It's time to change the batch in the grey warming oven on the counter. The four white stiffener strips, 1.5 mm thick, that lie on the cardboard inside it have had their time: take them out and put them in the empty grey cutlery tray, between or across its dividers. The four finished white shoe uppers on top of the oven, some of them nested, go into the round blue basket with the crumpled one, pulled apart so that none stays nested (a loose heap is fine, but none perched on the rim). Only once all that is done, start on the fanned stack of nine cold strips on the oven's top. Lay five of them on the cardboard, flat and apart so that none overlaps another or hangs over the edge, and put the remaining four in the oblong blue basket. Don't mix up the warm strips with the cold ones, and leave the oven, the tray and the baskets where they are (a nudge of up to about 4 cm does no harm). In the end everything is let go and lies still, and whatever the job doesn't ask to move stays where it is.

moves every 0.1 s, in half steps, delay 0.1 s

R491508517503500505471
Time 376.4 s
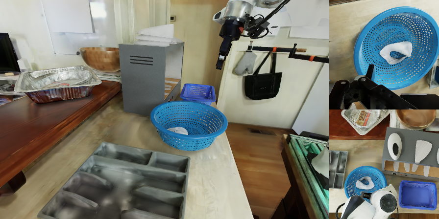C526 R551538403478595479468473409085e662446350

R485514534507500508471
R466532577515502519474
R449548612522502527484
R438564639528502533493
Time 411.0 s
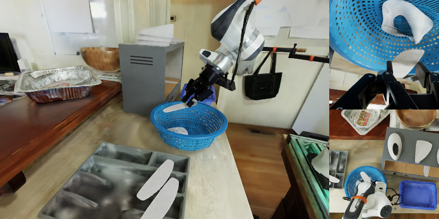C526 R522570393441576474540501408037e633448358

R473474315504462495490
R472474318504464495490
R469474320504464495490
R464474320506464494490
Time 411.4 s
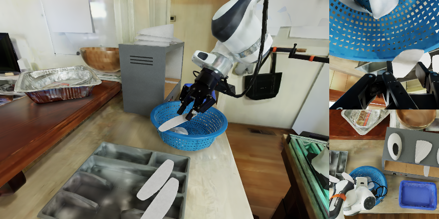C526 R516569365449578463559500419037e633448353

R459474323506464494490
R455478328504466495490
R451484332504466495490
R454500354504468495490
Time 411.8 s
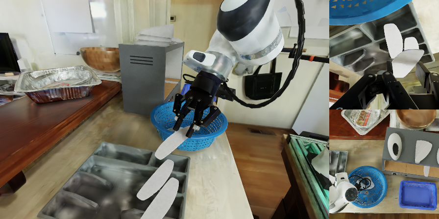C526 R512567337459580455574500433037e630448349

R456512371504468495490
R464532403502478496490
R467546426501488497490
R475562457
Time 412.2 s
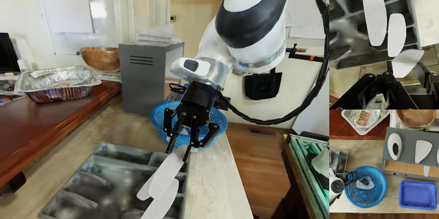C526 R507570318468581451583499445037e623451347

R478570473
R481566483
R482558489
R482534489
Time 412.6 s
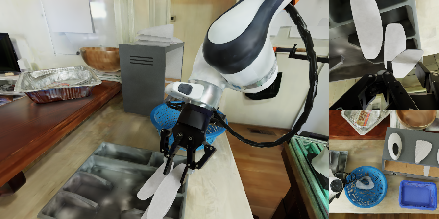C526 R507582315470582450584497445037e614455347

R482514489
R482496489
R484484488
R485482490
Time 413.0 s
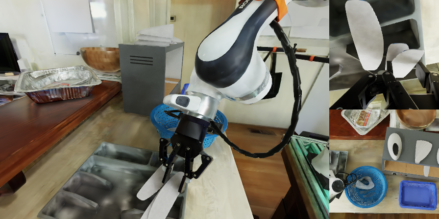C526 R506588315470582450584497445037e609457347

R488480491
R488482491
R491482492
R492484493
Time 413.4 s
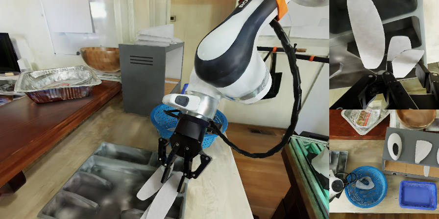C526 R505587314470582451584498446037e609457347

R495488496
R500492500
R502494503
R502496503
